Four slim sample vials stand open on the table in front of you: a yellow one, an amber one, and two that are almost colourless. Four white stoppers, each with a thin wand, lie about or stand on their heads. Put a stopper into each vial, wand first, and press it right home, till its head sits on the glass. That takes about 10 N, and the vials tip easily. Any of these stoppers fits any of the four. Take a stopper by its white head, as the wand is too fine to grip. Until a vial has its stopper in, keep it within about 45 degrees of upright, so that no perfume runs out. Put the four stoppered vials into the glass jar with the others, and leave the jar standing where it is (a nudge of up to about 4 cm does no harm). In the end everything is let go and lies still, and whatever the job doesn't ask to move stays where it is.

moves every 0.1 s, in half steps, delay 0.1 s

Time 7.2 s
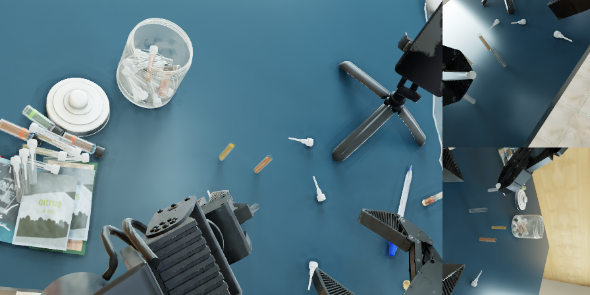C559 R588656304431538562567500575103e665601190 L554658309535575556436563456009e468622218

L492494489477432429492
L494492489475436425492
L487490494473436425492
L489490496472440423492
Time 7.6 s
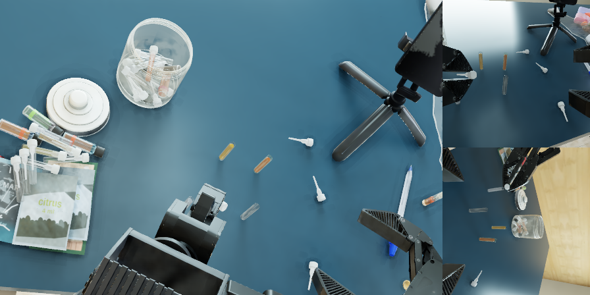C559 R588656304431538562567500575103e665601190 L553655309544563564502570429009e479623197

L490490498470444422492
L486490500468446422492
L482486505468448420492e552484454
L479488507468452420492e549484462
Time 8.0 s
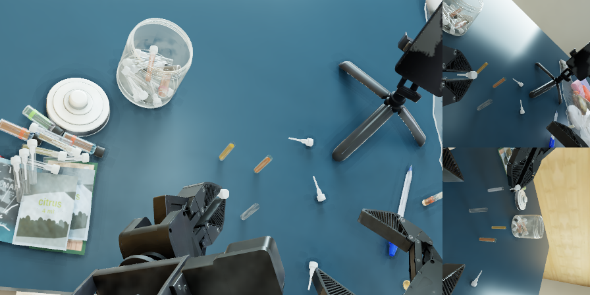C559 R588656304431538562567500575103e665601190 L552651310552549570563533430009e493620184

L477502508475466441492
L477516509481476456492
L485528506489488477492e490500501
L488532502495494495492e457504508
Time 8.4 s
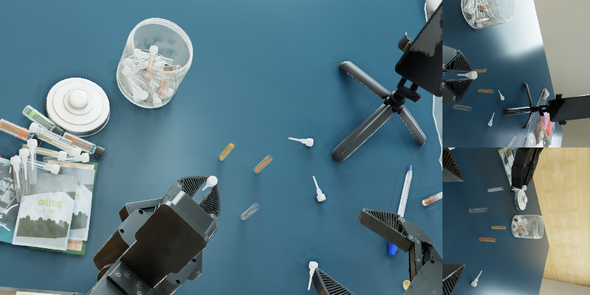C559 R588656304431538562567500575103e665601190 L549653312554541574581499441009e499619180

L494520499
L502506498
hold
hold
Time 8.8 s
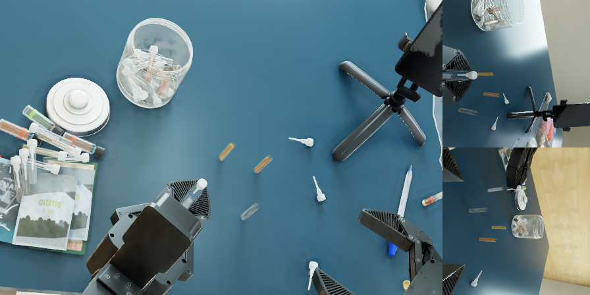C559 R588656304431538562567500575103e665601190 L549655311554542573581500441009e495619181

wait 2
L499504496
L499510490
L499514490e458496504
L497514494e445500510
L499508496
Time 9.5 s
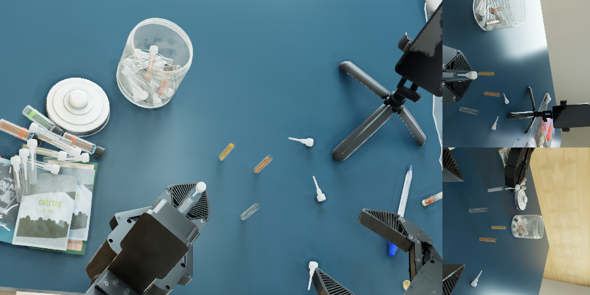C559 R588656304431538562567500575103e665601190 L548657311554541574581499442009e491618181

L500504498
hold
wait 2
L500510500
L500518500
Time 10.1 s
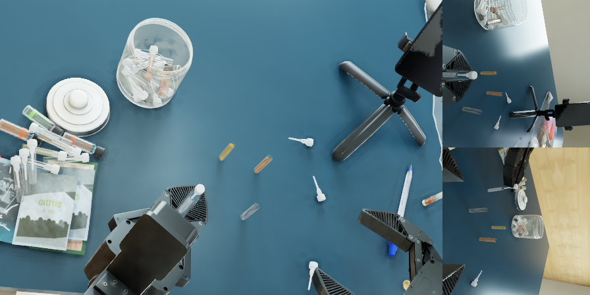C559 R588656304431538562567500575103e665601190 L548658310554541573581500441009e487619182

L500524498e466500515
L500524500e458500518
L500524498
L500520500
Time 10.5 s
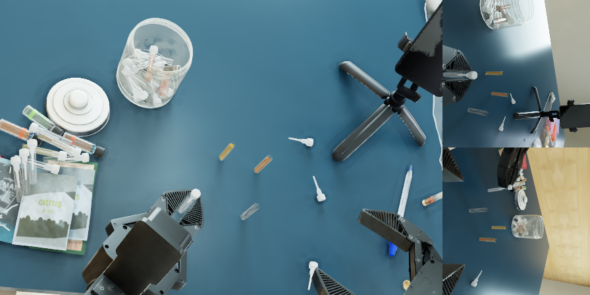C559 R588656304431538562567500575103e665601190 L548662310554541573581500441009e483619184

L500512500
L500506500e487500506
Le487500506
hold
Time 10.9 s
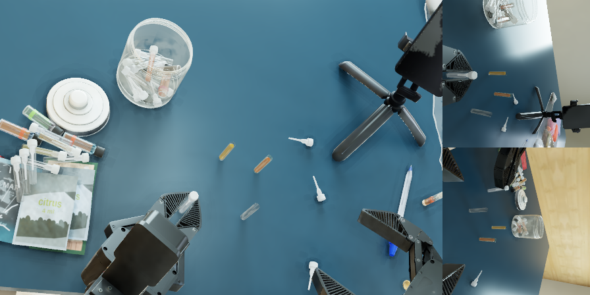C559 R588656304431538562567500575103e665601190 L548663310554541574581500441009e482619185

hold
hold
L499510496
L501520492496500503492
L498528488494500503492
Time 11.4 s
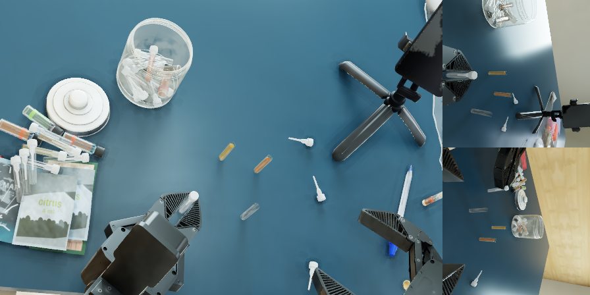C559 R588656304431538562567500575103e665601190 L549664310554541574581500441009e481619185

L496534484492500503492e481498507
L493542483491500505492e477496508
L491542481491502505492
L491540481491502505492
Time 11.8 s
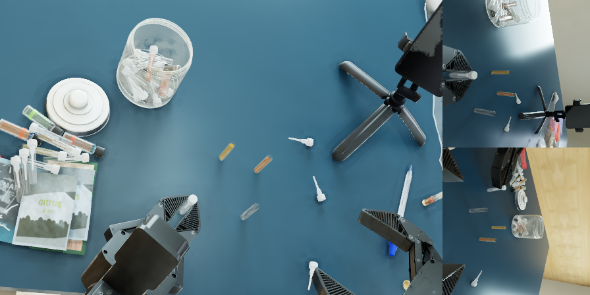C559 R588656304431538562567500575103e665601190 L549665310554542573581500441009e479619186

L491540483491500505492
L491540483491500505492
L493540483491500505492
L493538483491500505492
L491538483490500503492
L491540481490500503492
L491540483491500505492
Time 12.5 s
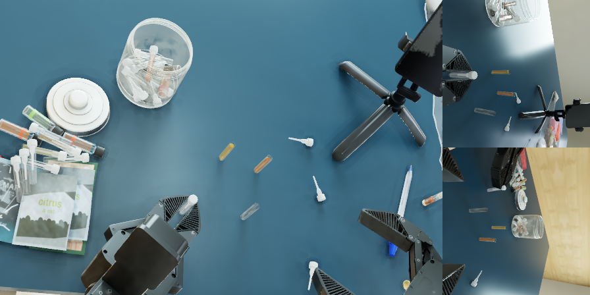C559 R588656304431538562567500575103e665601190 L549665310554541573581500441009e479619186

L491538483491500505492
L491538481491500505492
L495498495496500503492
L499456508502500500492
L493418537507496495492
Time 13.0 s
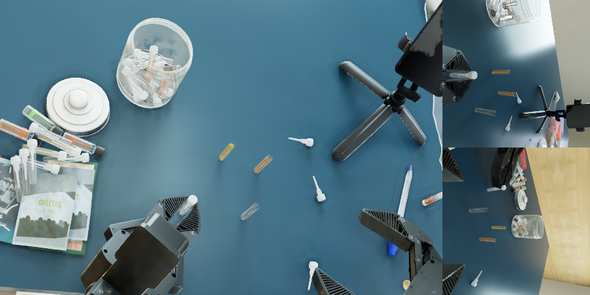C559 R588656304431538562567500575103e665601190 L548664310554543573580500441009e480619187

L487390565511492490492
L481402578506478471492
L482420580501466453492
L479448576491466453492e557524528
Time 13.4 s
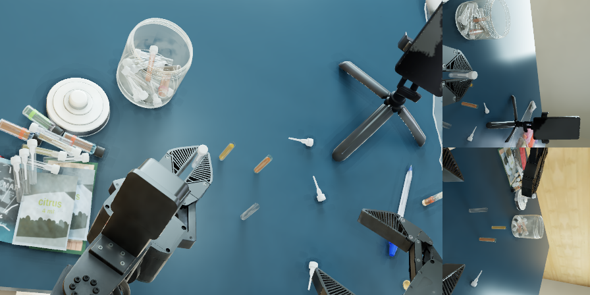C559 R588656304431538562567500575103e665601190 L546646323550531581586485452009e485622191

L479454574484472458492e540526549
L477454578483488482492
L480452580481498497492
L479448578484508515492
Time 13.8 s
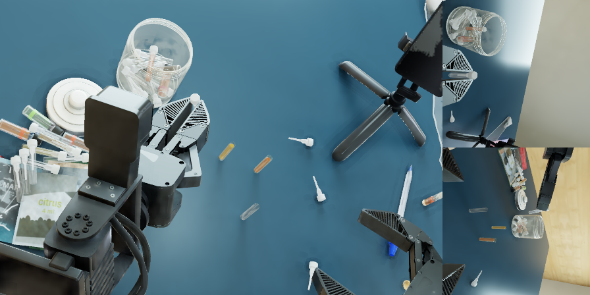C559 R588656304431538562567500575103e665601190 L543642335547538580587464466009e491627205

L480452572485514524492e465510673
L482458567484514529492e464490679
L477472564481514533492
L485474559480512531492
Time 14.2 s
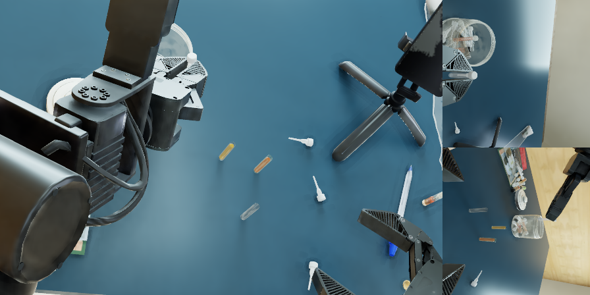C559 R588656304431538562567500575103e665601190 L540640345545561565589475462009e487626236

L490474558480512529492
L480496556477512536492
L472512553472510543492e441384646
L473528553478506542492
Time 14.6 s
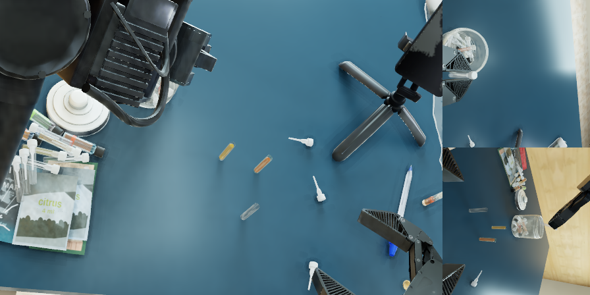C559 R588656304431538562567500575103e665601190 L539641352535580548589487457009e482614263

L477544550486504539492
L494556529493502521492
L502558516499502508492
L496550503e467488497
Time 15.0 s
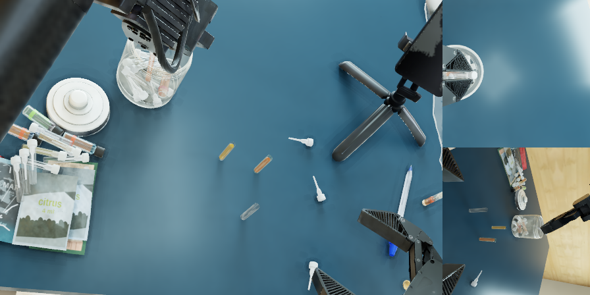C559 R588656304431538562567500575103e665601190 L537652360521588543590499457009e480603275

L495536497e465484499
L488516502
L494504501
hold
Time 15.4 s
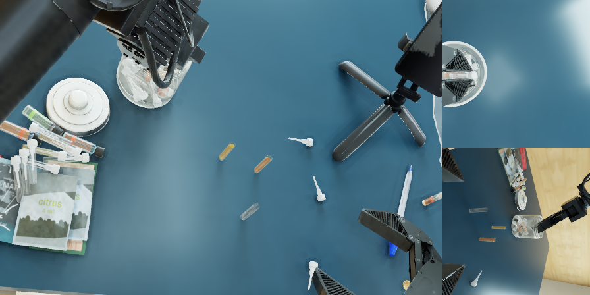C559 R588656304431538562567500575103e665601190 L536657359520588542590500456009e477601275

hold
L500496500500500500514
L500496500500500500507
L498496502500500500505
Le488490504
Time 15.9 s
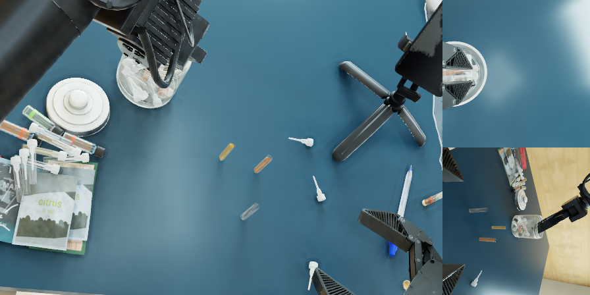C559 R588656304431538562567500575103e665601190 L536656359520588542590500456016e476601275

Le488490504
L494500501
hold
hold
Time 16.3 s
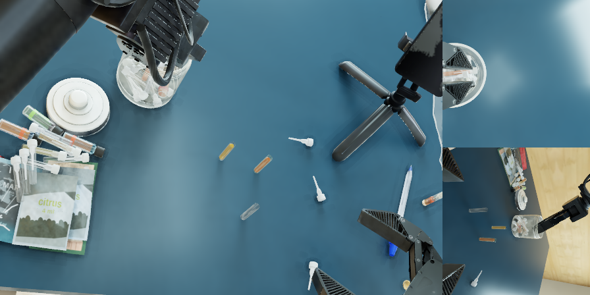C559 R588656304431538562567500575103e665601190 L536656359520588542590500456016e475600275

hold
hold
hold
hold
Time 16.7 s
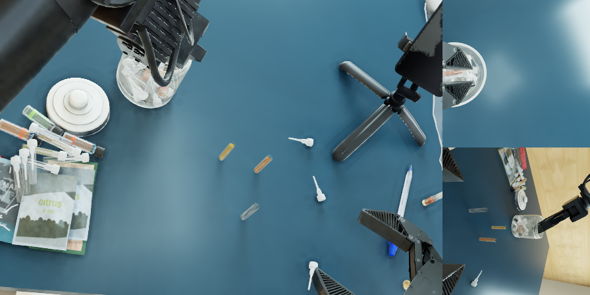C559 R588656304431538562567500575103e665601190 L536656359520588542590500456016e475600275

hold
hold
R503504508508494489460 L498486498
R507506517515490478460 L497474494
R509508523527480451460 L498462488
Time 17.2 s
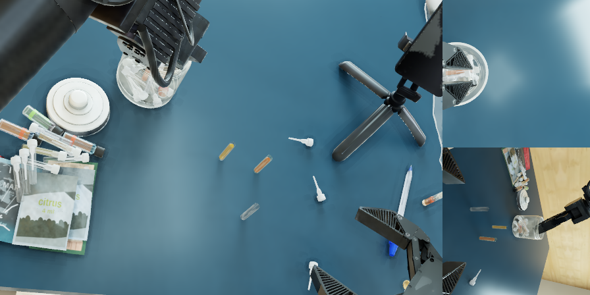C559 R589657305432540561564491577083e667600193 L536654358520589542590500456016e474599275

R509510523540470429460 L499458478504502497500e465482497
R503502522545458422460 L499460466505506493500e445480486
R503502518541454421468 L482464462506508497500
R503502520537450422481 L487476451513518490500
